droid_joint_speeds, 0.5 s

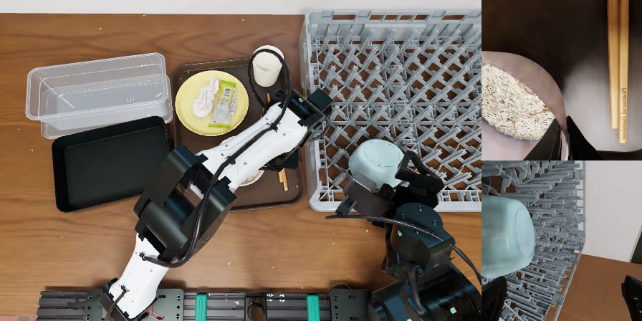R joints 24 26 22 -25 34 -71, 237 -251 196, 89 -23 -39, 37 -13 92, 91. L joints -46 128 102 -71 -7 -41, 305 -18 52, 2 18 -98, -6 -98 -18, 4. Camera 62 33 786, 32 0 -95, 0 -100 0

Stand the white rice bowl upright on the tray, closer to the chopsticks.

[0.00, 0.00, 0.00, 0.00, 0.00, 0.00, 0.00, 0.01, 0.01, 0.02, -0.01, 0.00, 0.02, 1.00]
